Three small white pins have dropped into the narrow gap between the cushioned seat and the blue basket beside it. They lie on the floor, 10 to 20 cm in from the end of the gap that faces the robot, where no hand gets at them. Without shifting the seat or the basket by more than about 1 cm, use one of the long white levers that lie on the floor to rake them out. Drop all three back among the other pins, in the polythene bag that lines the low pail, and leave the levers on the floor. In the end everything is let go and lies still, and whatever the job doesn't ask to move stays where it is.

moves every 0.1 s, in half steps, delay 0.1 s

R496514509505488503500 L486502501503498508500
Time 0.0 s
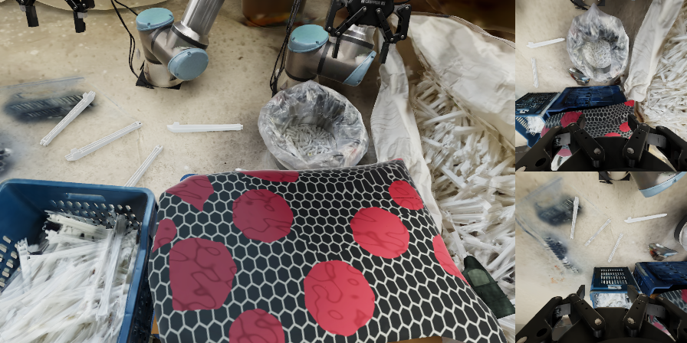C557 R406610399494588453600502491087 L554607382495587451600500490088

R489528518509476506500 L472502501507498515500
R477562543521446514494 L434506504517494538493
R467592563532420521494 L401508506525490556493
R456624583542394527489 L369510508534486573487
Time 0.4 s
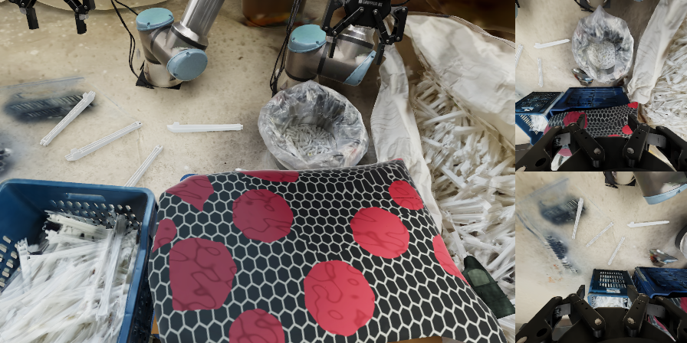C557 R404614402496590457600506505087 L550608383488588454599510492088

R447646597550374529489 L347512510540484586487
R441662610555360533487 L333510510544484594486
R436672617559350536490 L327510509544482598488
R435672620557348536487 L325512510547482599486
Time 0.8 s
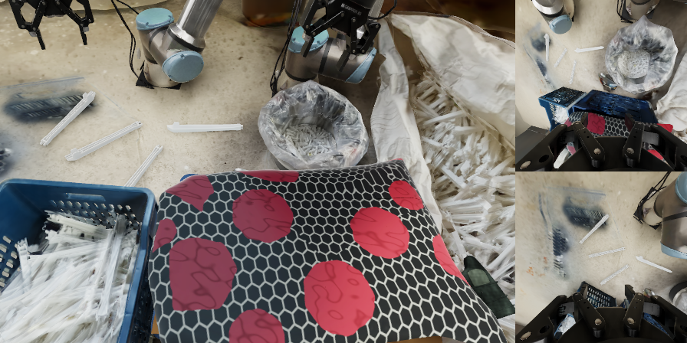C557 R398632414501597477582512556076 L531609384458585467589545503075

R435672620554348537490 L325510510547482599489
R437662611543356533488 L329510511546484597487
R440654605532362531491 L333510512544484596489
R444642596519370525490 L346508514541486588489
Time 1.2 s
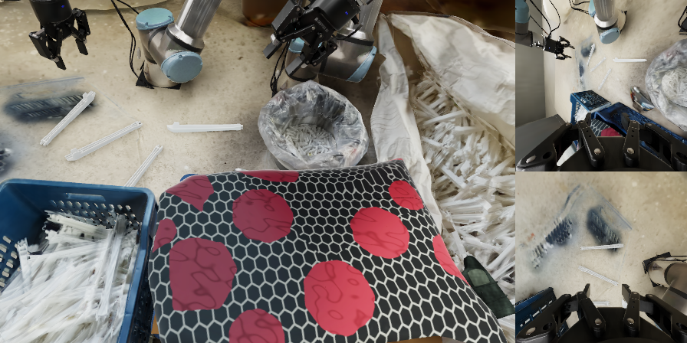C557 R390652427494600496532506595066 L510611384429566476563575520063

R450634591508378521492 L356508514539488582491
R452626584501384516491 L385508515533492567492
R454622580497388515493 L409506515526494554494
R455620577496390513491 L439506513517496536500
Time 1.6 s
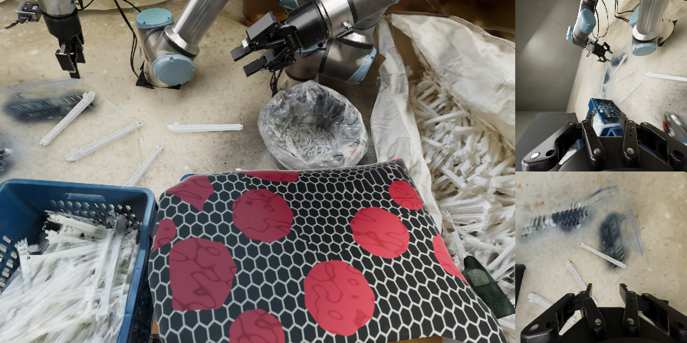C557 R384667438488599495483503598058 L493611385412543480535587535055

R464592559496416511493 L463504509510498523500
R475566541498440509495 L481504506506498511500
R484540525497462507500 L491502504503500506500
R492522512499480504500 L496502501
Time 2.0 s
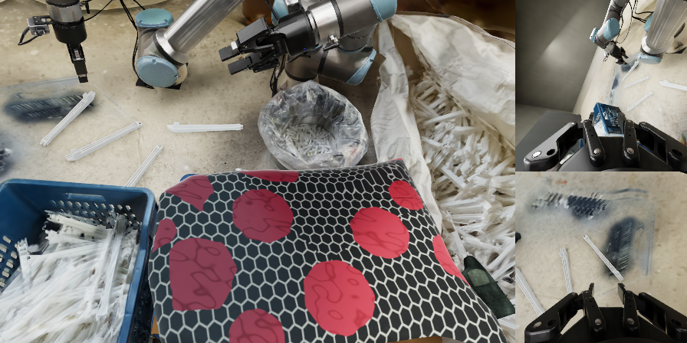C557 R381678445487599489452503588051 L489612386409536481527588539053

R495510505498490502500
R498504502
hold
hold
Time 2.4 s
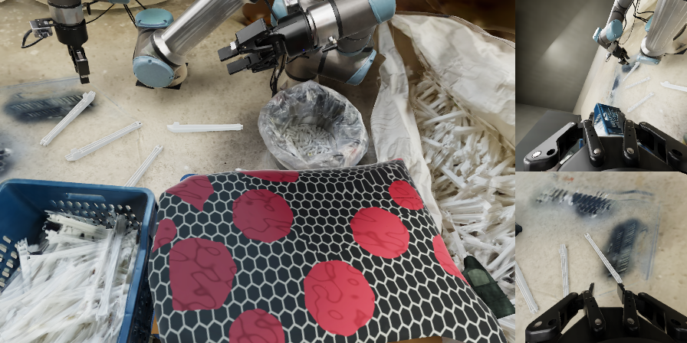C557 R380679445486598488448503585051 L489612386408535481526588539053

hold
hold
hold
hold
hold
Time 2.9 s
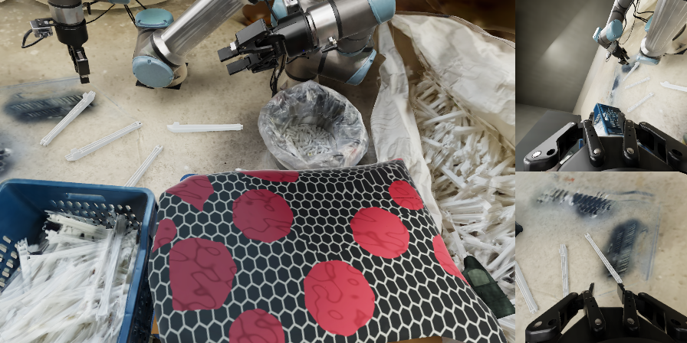C557 R380679445486598488448503585051 L489612386408536481526588539053

hold
hold
hold
R493510505500492502492
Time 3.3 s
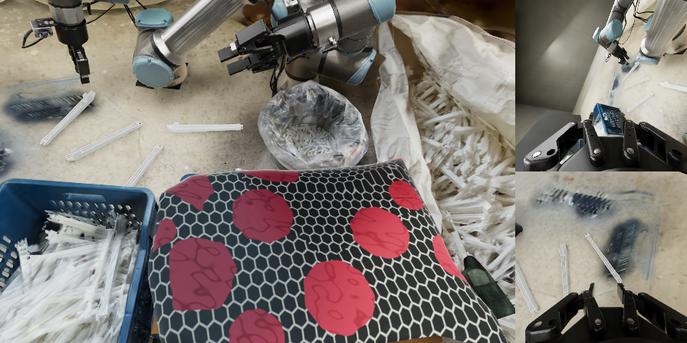C557 R380679445487598488448503586051 L489612386408536481526588539053

R488520510500482502492
R473548521499458504492
R461574534497438507490
R457588544498424509500
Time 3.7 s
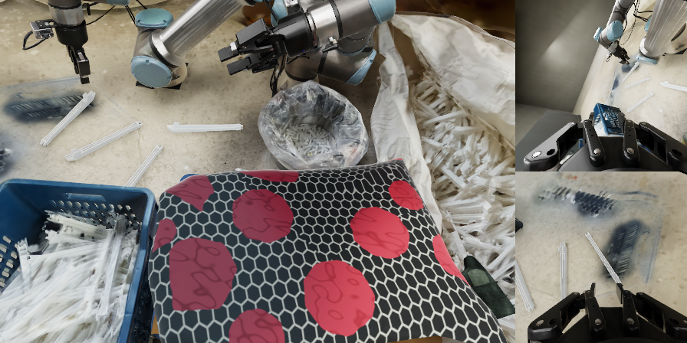C557 R378682447487598487440503580043 L489612386408536481526588539053

R457596553496416509500
R467586555496424509500
R478574555497432507500
R488554547497448507500
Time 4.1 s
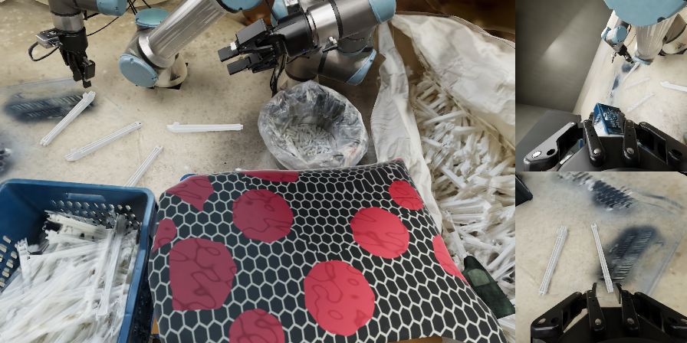C557 R374693453489598481417501556041 L489612386408536481526588539053

R495540538499462504500
R498524525499476504500
R501516514498486502500
R501508508498492500500
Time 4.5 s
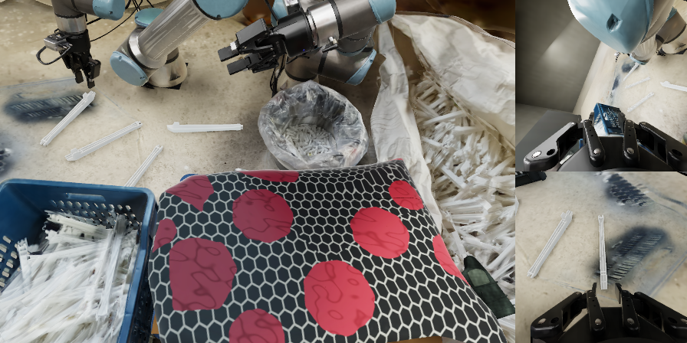C557 R373697457490597479409500543041 L489612386408536481526588539053

R501504504
hold
hold
hold
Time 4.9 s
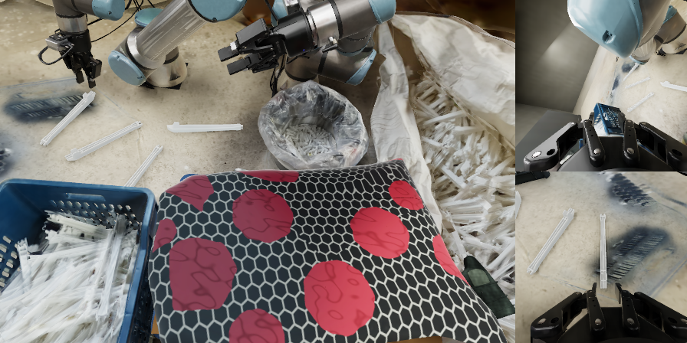C557 R373698458491597478409500541041 L489612386408536481526588539053

hold
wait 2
R500504498
R499506496
R498512490
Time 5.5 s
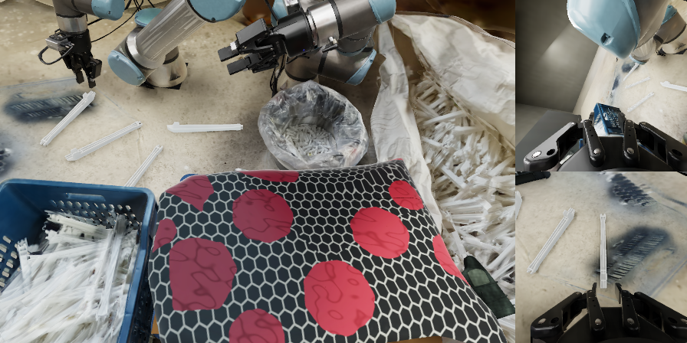C557 R373698458491597478409501541041 L489612386408535481526588539053

R497518486500498502500
R497528482
R497536482
R495544483
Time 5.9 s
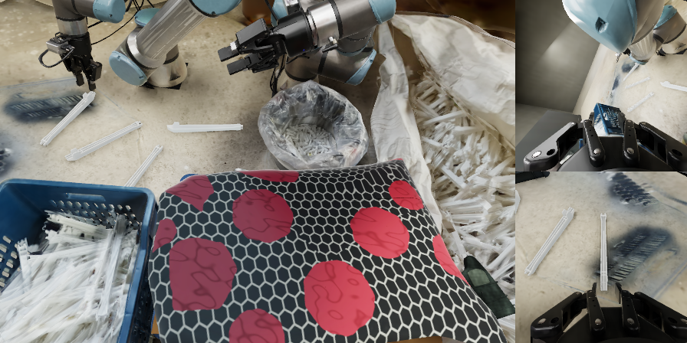C557 R373700456490597478408500540041 L489612386408535481526588539053

R495550485
R496544487
R496536491
R499524492500500500460
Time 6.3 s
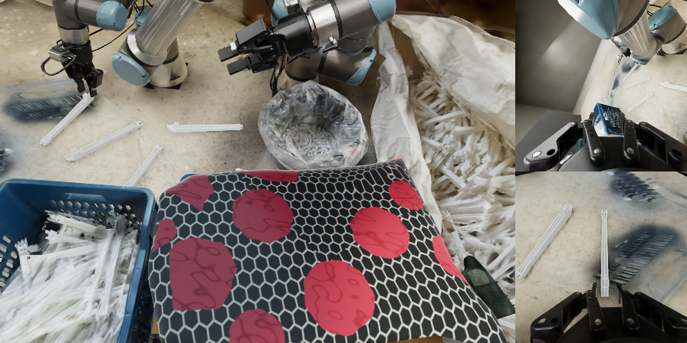C557 R372706454490597478408500540041 L489612386408536481526588539053

R499514496500500500460
R500508498500500500460
R500504498
R500502498500500500467
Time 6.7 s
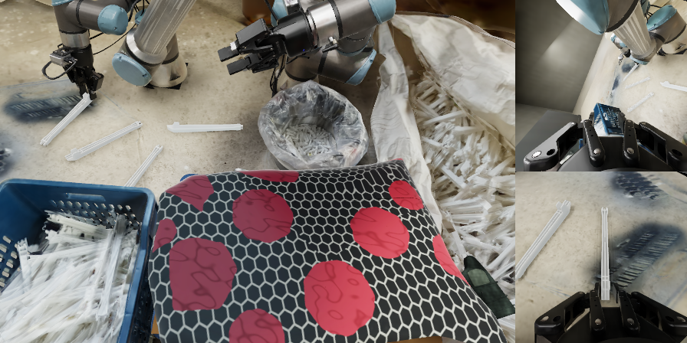C557 R372708454491597478408500540019 L489612386408536481526588539053

R500500498500500500481
R500500500500500500483
R500500500500500500483
R500500500500500500483
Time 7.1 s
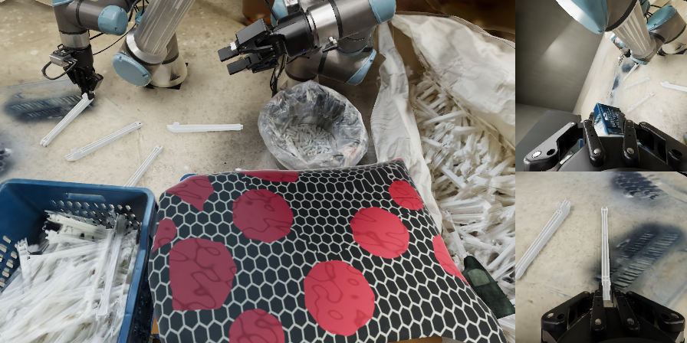C557 R372708454490597478408500540017 L489612386408536481526588539053

R501490496
R502480491
R511452480
R513426471
R540402452504494497490
R563384436505490495490
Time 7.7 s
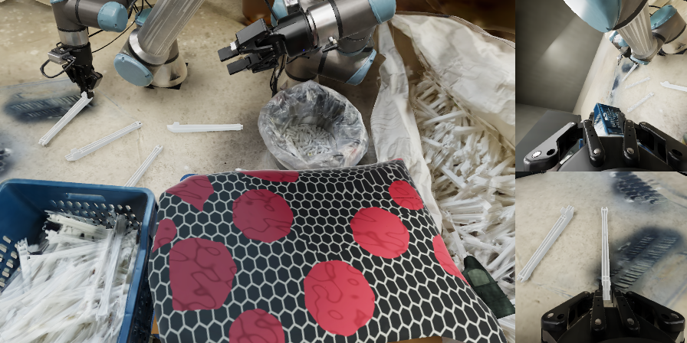C557 R373702451491597478408501540017 L489612386408536481526588539053

R603370416508482490490
R633362402512478488490
R655358392514474485490
R669358388513470483490
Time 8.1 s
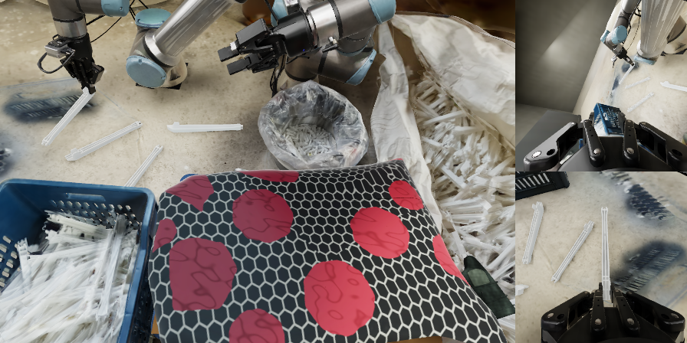C557 R385687441497598481406504533017 L489612386408536481526588539053

R674356387515470483490
R678356384515468483490
R681354390515468483490
R682352393515468481490
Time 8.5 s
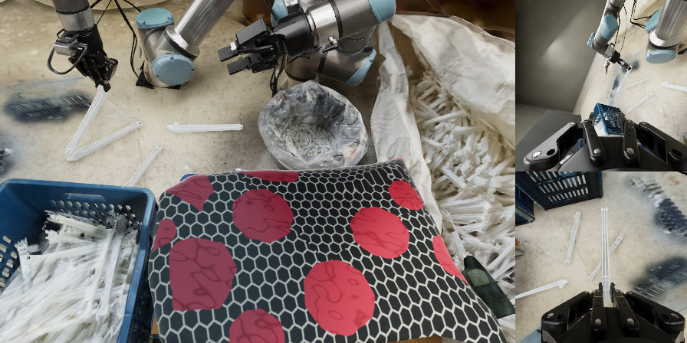C557 R406670427507599487403509521017 L489612386408536481526588539053

R685344409515468481490
R688338425515466481490
R688330441516466479490
R689326453516464479490
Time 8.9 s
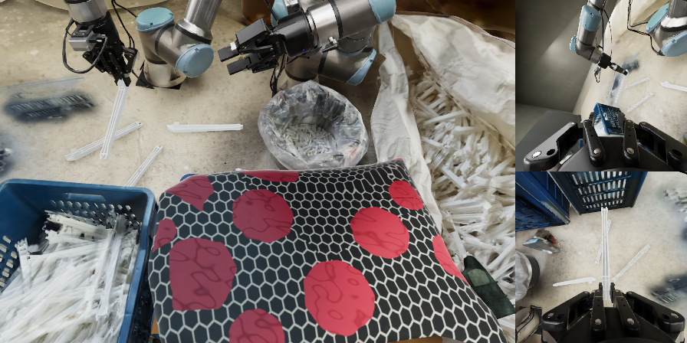C557 R428652416516599495402516508017 L489612386408536481526588539053

R690322461516464479490
R689322465516464479490
R689320467516464479490
R689320467516464479490
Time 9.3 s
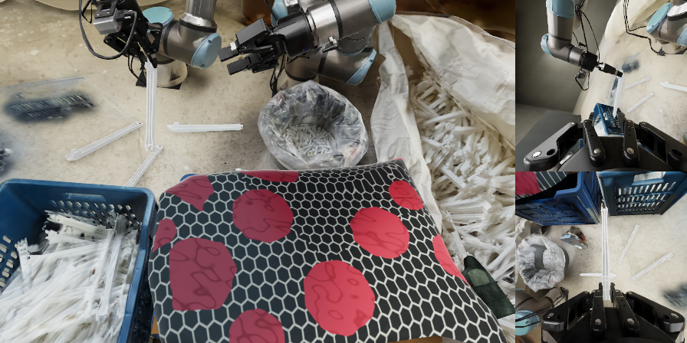C557 R450631411525597504403525495017 L489612386408536481526588539053

R680334473515466481490
R671348479513470483490
R649380491510478488490
R630406501506486491490
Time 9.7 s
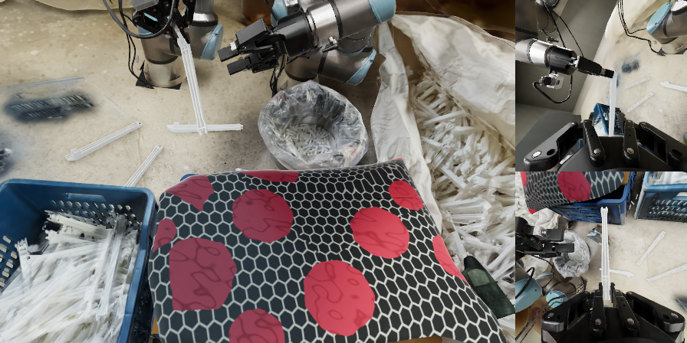C557 R471611407531594514407533484017 L489612386408536481526588539053

R599436506503492495490
R574456507
R546474506
R527484503
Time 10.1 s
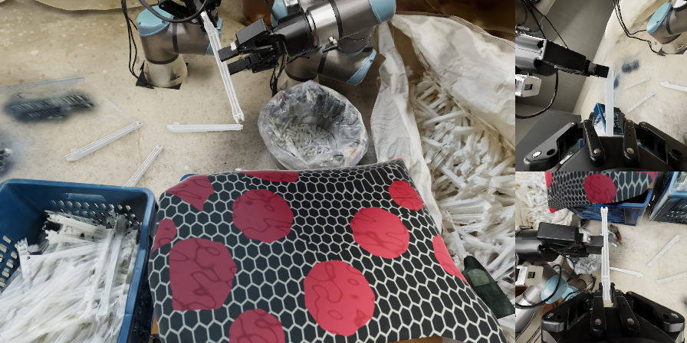C557 R483604408533593517408535482017 L489612386408536481526588539053

R515490503
R506494501
R502496502
hold
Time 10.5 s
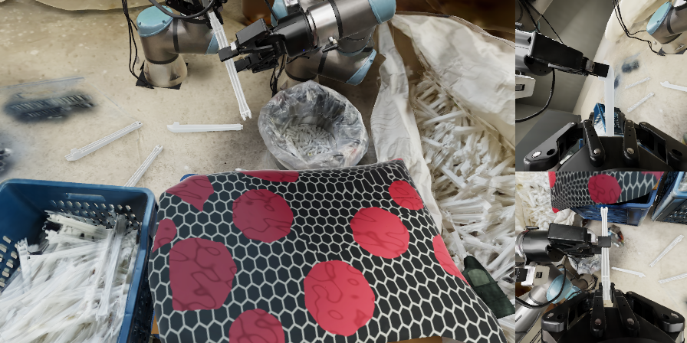C557 R485603408533593517408535481017 L489612386408536481526588539053

hold
hold
L500500500500500500460
L500500500500500500460
L500500500500500500460
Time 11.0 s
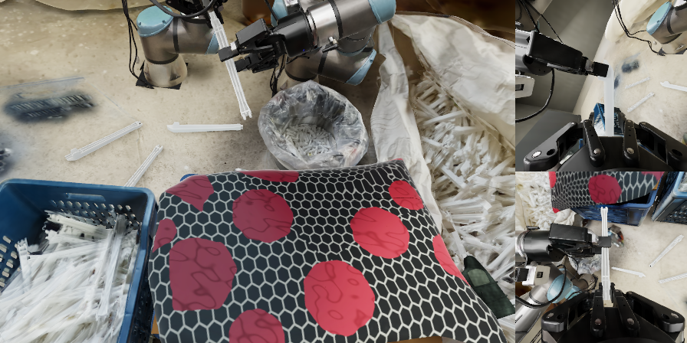C557 R485603408533593517408535481017 L489612386408536481526588539053

hold
L500500500500500500460
L500500502500500500475
L500500502500500500483
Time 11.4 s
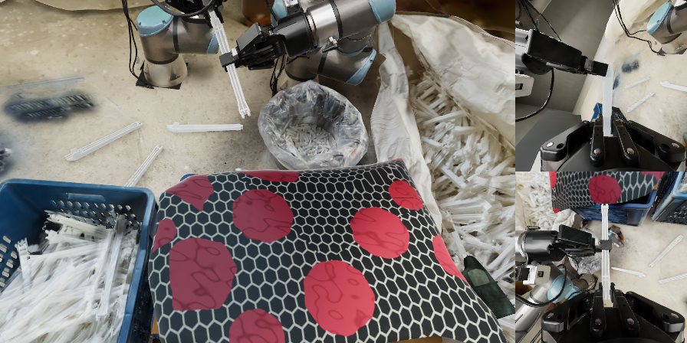C557 R485603408533593517408535481017 L489612386408536481526588539017

L500498500500500500483
R500502500500500500525 L500500500500500500483
R500502498500500500525 L500500500
R498500502496502499525 L500500500
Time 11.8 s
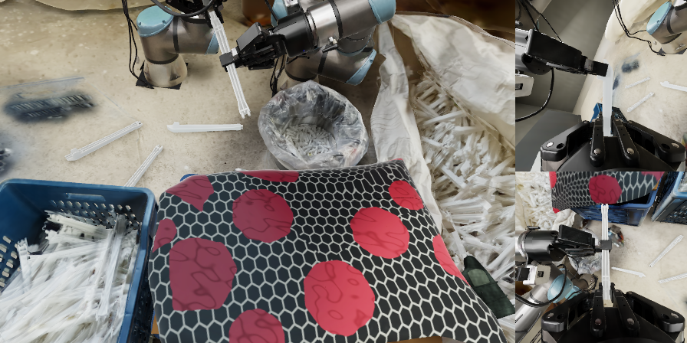C557 R485603408533593517408535481017 L489612386408536481526588539017

R499500506491504498525 L500498500
R495498519481508495523 L500498500513494504490
R493496530468512494508 L500500500525490506490
R491494540458516491500 L500500500559476514490
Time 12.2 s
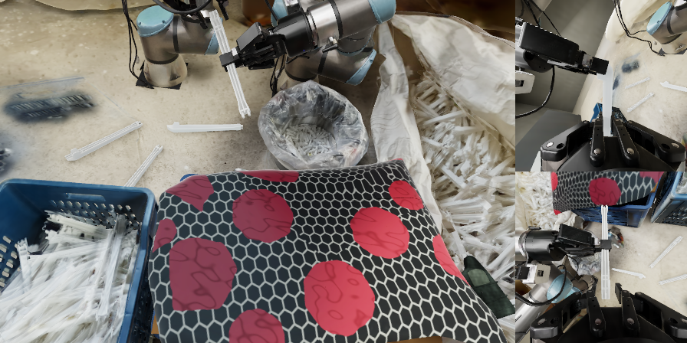C557 R484603409534593511408536481042 L489612386408536481525587542017

R488494547449520489500 L500500500591466518490
R489492549447520489500 L500500500618454525490
R489492551447522489500 L500500500640446529490
R491494542455518490500 L500500500652442531490
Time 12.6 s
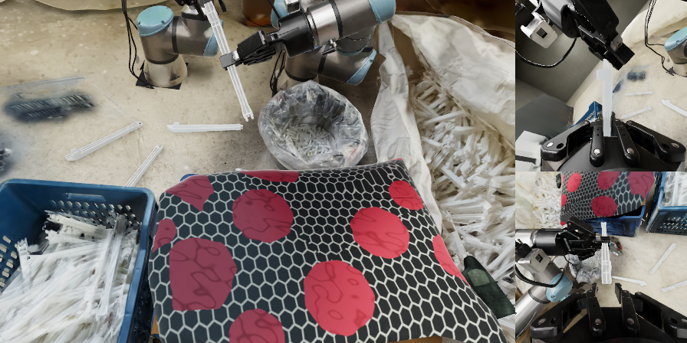C557 R483602415538592489409536481042 L489612386408535481510566574017

R492496534464514492500 L500500500658438532490
R496498521477510494500 L500500500661438534490
R496498513485506497500 L500502500663436533490
R499500506492502499500 L500502500665436533490
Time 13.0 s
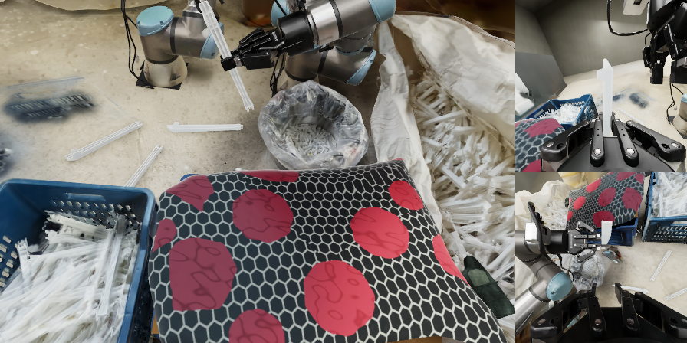C557 R482602419540588474409536481042 L489612386408535481483508598017

L500502500667434534490
L500502498669434534490
L500502498671434536490
L500502498673432535490
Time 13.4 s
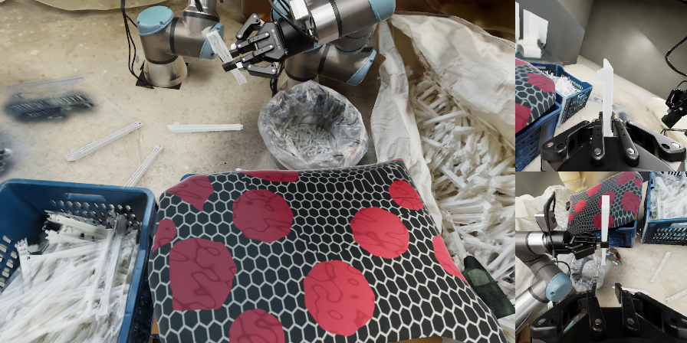C557 R482602419540588473408536481042 L489612386408535481463446576017

L500502498676432537490
L500500500673432535490
L500500498673434535490
L500500498648442530490
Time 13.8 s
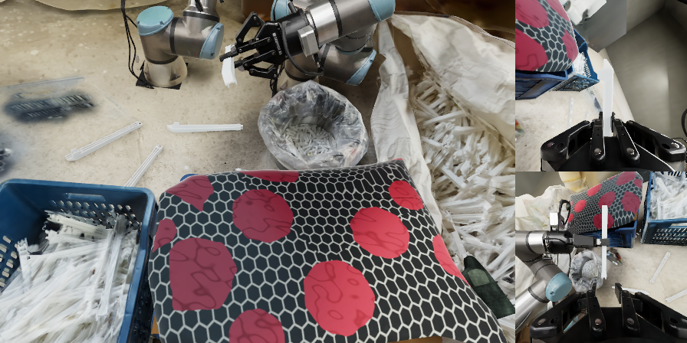C557 R482602419540588473408535481042 L489612386408535481461409517017

L500498498623452526490
L500498500587466519490
L500498500553480511490
L500498500528490507490
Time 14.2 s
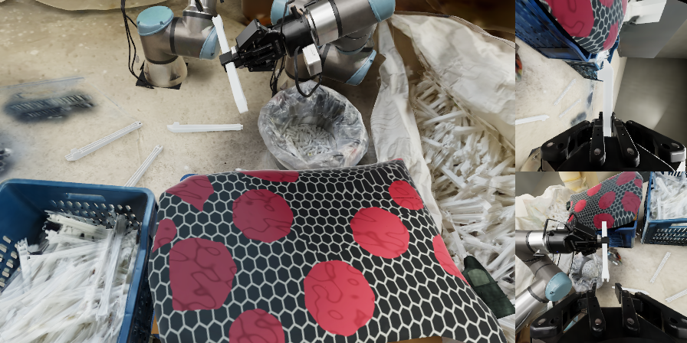C557 R482602419540588473408535481042 L489612386409536481472410467017

L500500498513494504490
L500500498506498501490
hold
hold
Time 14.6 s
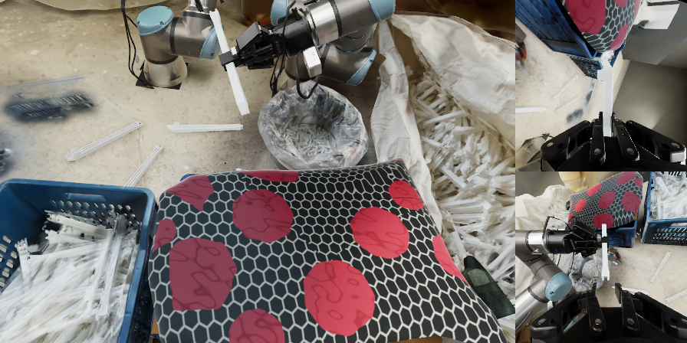C557 R482602419540588473408535481042 L489612386408535481474412461017

hold
hold
hold
hold
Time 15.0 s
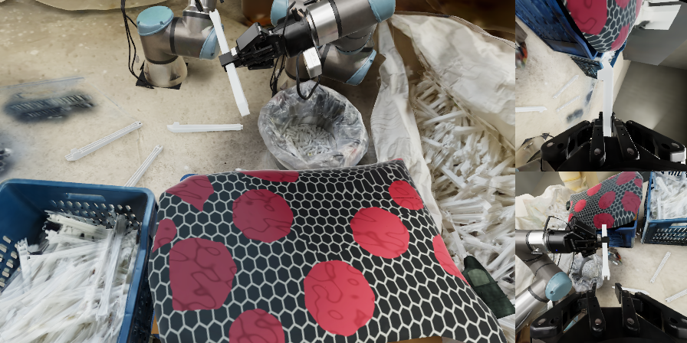C557 R482602419540588473408535481042 L489612386408536481474412460017

hold
hold
R502500498498502498500
R502502491
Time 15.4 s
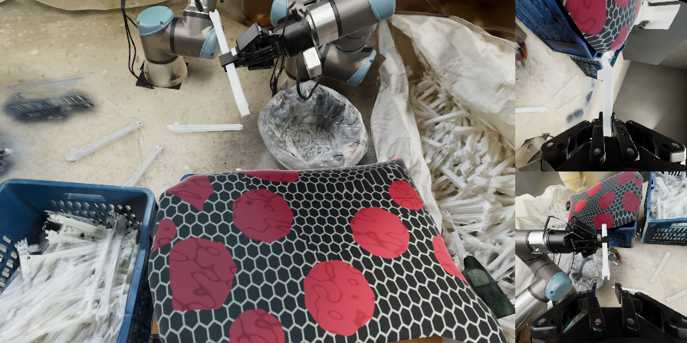C557 R482602419540588473408536481042 L489612386409536481474412461017

R504504487496504499500
R507508480496504499500
R508510476496504499500
R509512474
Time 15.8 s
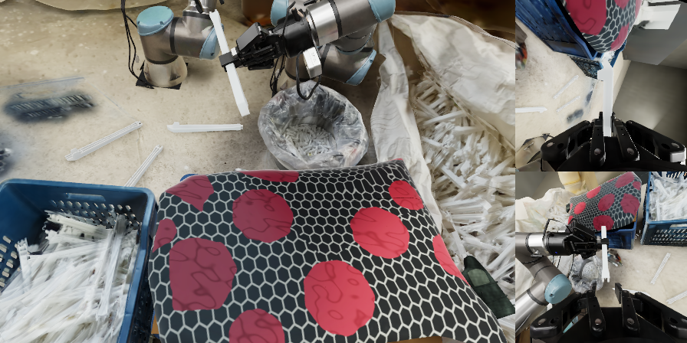C557 R483602417540587470408536482042 L489612386409536481474412461017

R511512470
R509512474
R508510478
R506508487500498500460
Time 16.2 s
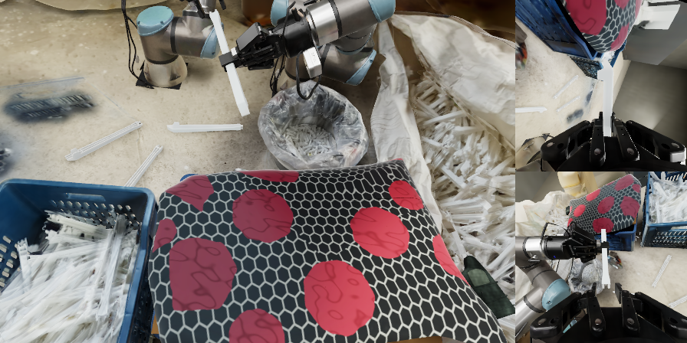C557 R484603414540586469408536482042 L489612386409536481474412461017

R502506491500498500460
R501504496500498500460
R502504498
R502502500500500500466
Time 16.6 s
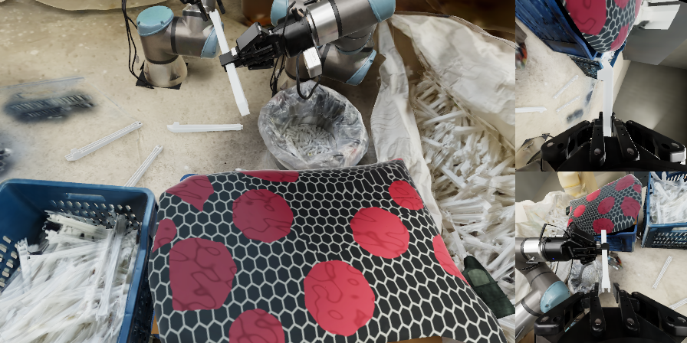C557 R484603413540586469409536482019 L489612386408536481474412461017

R500502500500500500480
R500502500500500500481
R500502500500500500481
R500502500500500500481
L500498502500500500532
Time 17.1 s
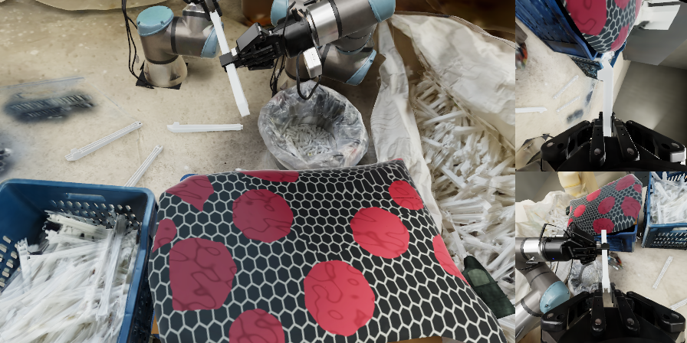C557 R484604413540586469409536482018 L489612386409536481474412461017

L500498502500500500532
L500498502500500502532
L500498502500500502532
L509496502500500500527
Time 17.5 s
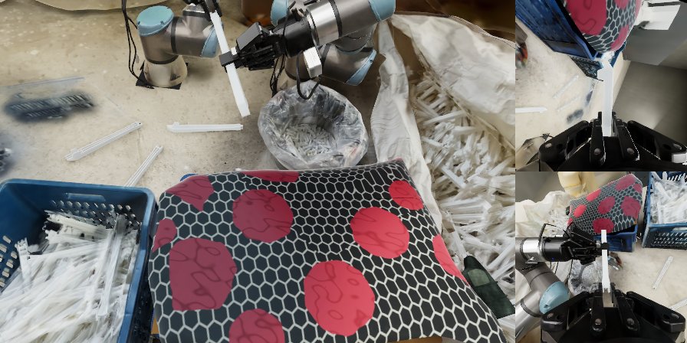C557 R484604413540586469409536482018 L489612386408536481474412461039

L519494503500500500510
L544484508
L568474514
R496516501498502502490 L598466513500494500500
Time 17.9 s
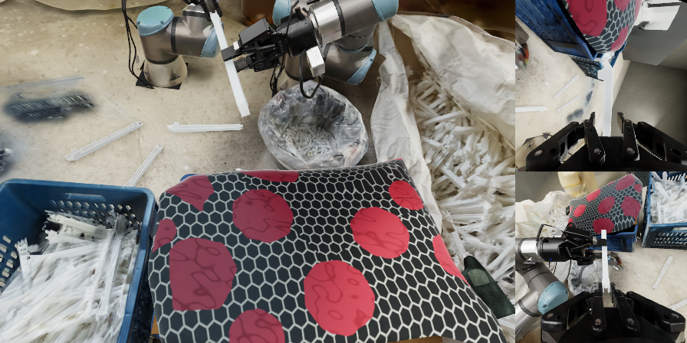C557 R484604413540586469409536482018 L492611387408536481474412461049

R494532499499504504490 L621464508500490500500
R485578497494508509490 L653470494500474500500
R479618494492510514490 L680478481500462500500
R472658491489514516490 L701486467500448500500
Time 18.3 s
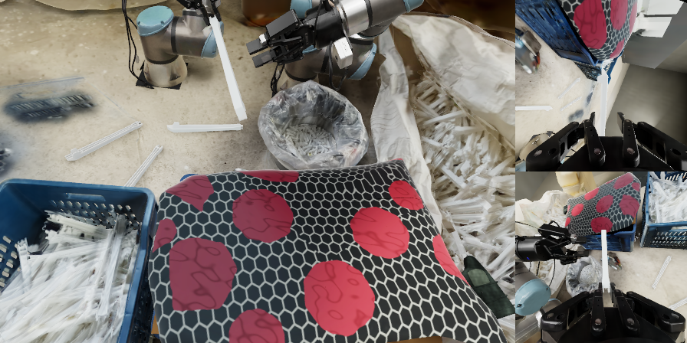C557 R483609413537587467407534483018 L507607387410536475476412459049

R466684490488516521490 L716492458500440500500
R463700488486518521490 L726494459500434500500
R461708489486518523490 L731496462500432500500
R459714489484520523490 L734498481500430500500
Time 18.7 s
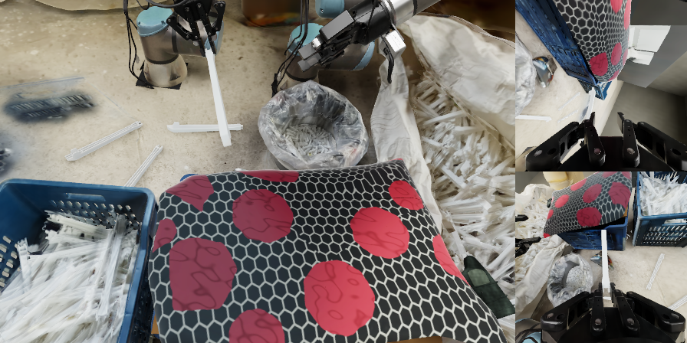C557 R479632411528588461404525488018 L533607382419536454487412454049

R460714491484520523490 L736498499500430500500
R460716491484520523490 L735500520500430500500
R460714491484520523490 L735500538500430500500
R460712493486518521490 L728500548500432500500
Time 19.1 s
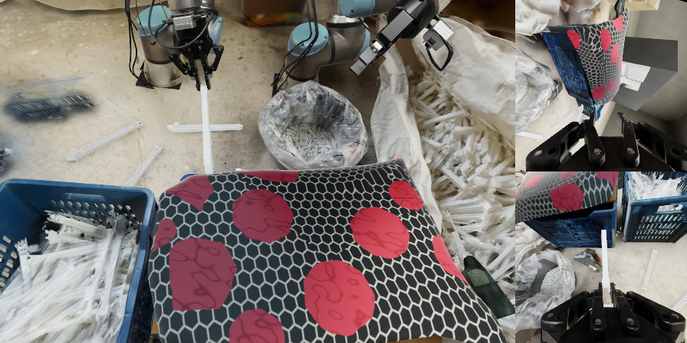C557 R474658409515587453401515495018 L561606382436535432501412453049

R460708493486518521490 L723502553502434500500
R462694495488518521490 L684500548502444500500
R465684496487516519490 L649500538502456500500
R471648499489514516490 L600500526500470500500
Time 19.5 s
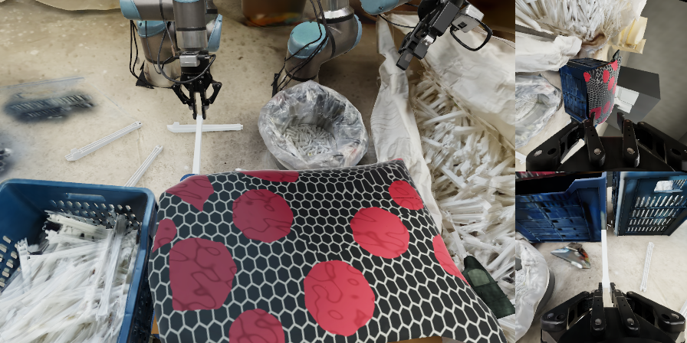C557 R469682407504585448400506501018 L586606388455536418513412454049

R478618502492510514490 L562500515500482500500
R485576505494508509490 L534500508500490500500
R491546504497504505490 L517500503
R494524503 L508498501
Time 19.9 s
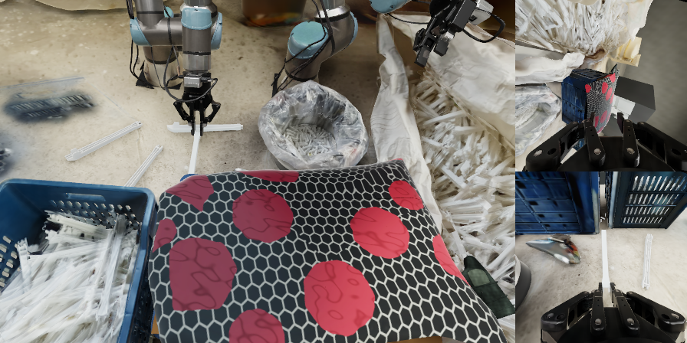C557 R467696407497583445400500506018 L593606390461536415517412455049

R498512500 L504498501
R500506500
hold
hold
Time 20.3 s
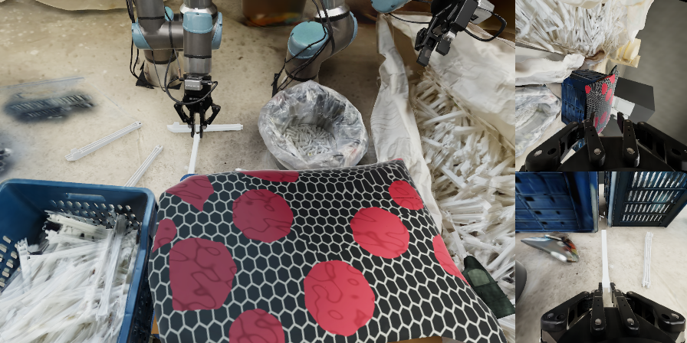C557 R467697408497583445400500506018 L594606390462536415517412455049

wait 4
R499500496
R499500494498500500490
R498502480496500501490
R498504468492500501490
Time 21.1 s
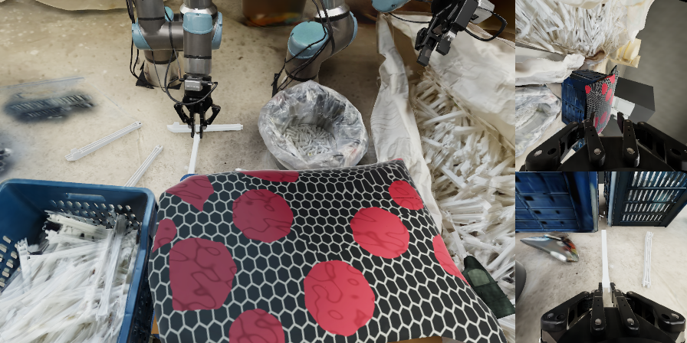C557 R467697407497583444400500506018 L594606390462536415517412455049

R496508436490498502490
R495510407490498502490
R495510373492496501490
R494512347492496499490
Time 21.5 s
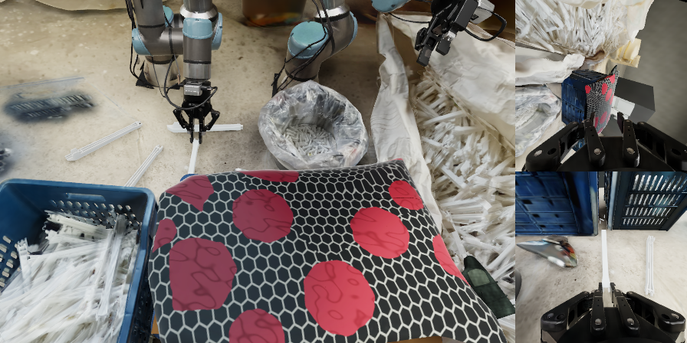C557 R466698399497581441400500505018 L593606390462536415517412455049

R495510340494496499490
R495510340496496499490
R495508350496494501490
R495506361498494500490
